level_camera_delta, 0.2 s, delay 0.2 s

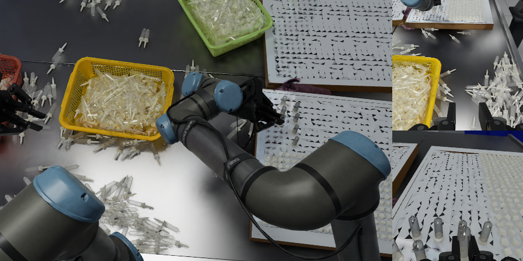R 249 1153 583, 86 51 -8, -5 -6 -100, 12. L -391 954 477, 72 69 -6, -8 -1 -100, 29. Camera 1273, 0 90 43, 100 0 0

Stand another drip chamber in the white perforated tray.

R515510516507506494488 L500500500500500500501
